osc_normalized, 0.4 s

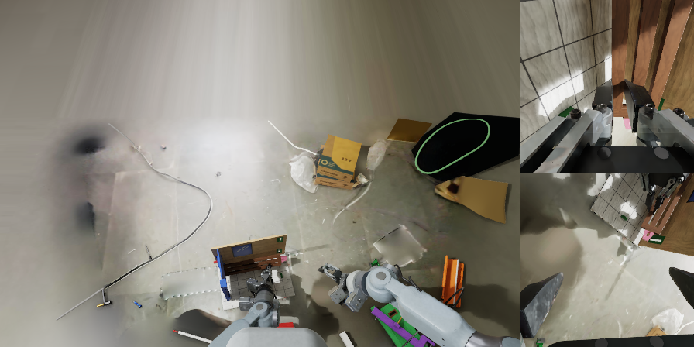R 360 -204 228, 27 40 -88, 58 66 48, 101. L 452 1 63, 77 -11 -63, 64 13 76, 12. Camera 41 14 1564, 50 2 -87, 1 -100 -2

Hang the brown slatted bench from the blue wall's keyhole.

[-0.084, -0.283, 0.037, 0.016, -0.010, -0.170, -1.00, 0.000, 0.000, 0.000, 0.000, 0.000, 0.000, 1.00]
